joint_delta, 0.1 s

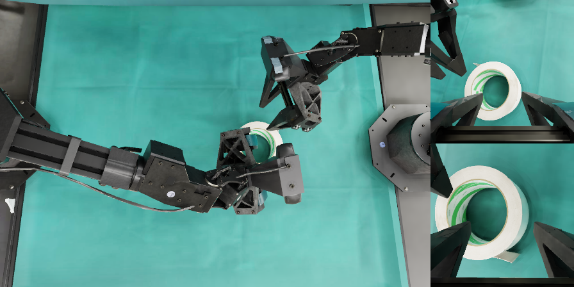R joints -26 -4 43 51 41 -68, 50 -112 108, -33 52 -79, 95 17 -28, 54. L joints -15 29 -3 38 45 -44, -45 -91 97, 34 -50 -80, -94 -20 -27, 54. Camera -133 9 680, 21 -3 -98, 0 -100 3

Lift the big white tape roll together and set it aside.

R506515505522485477499 L499514490501497496499
